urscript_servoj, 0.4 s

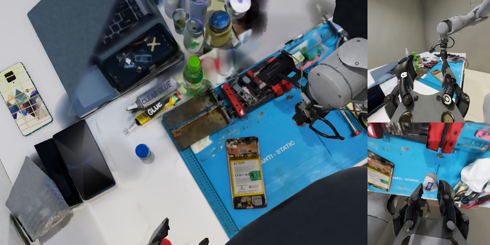R joints -5 -14 -7 -124 -3 38 72, 277 -290 56, -4 2 -100, 20 -98 -3, 36. L joints 126 -66 -73 -113 103 -23 56, 190 56 172, 51 -77 39, -81 -58 -7, 65. Camera 214 47 953, 19 -11 -98, -49 -87 0
servoj([-0.0939, -0.2381, -0.1273, -2.1617, -0.0465, 0.6574, 1.2551]) # right
rq_move(179) # right
servoj([2.1987, -1.1513, -1.2785, -1.9736, 1.7914, -0.3966, 0.9730]) # left
rq_move(118) # left

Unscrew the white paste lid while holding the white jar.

servoj([-0.0704, -0.2780, -0.0582, -2.1590, 0.1466, 0.6233, 1.2685]) # right
rq_move(255) # right
rq_move(119) # left
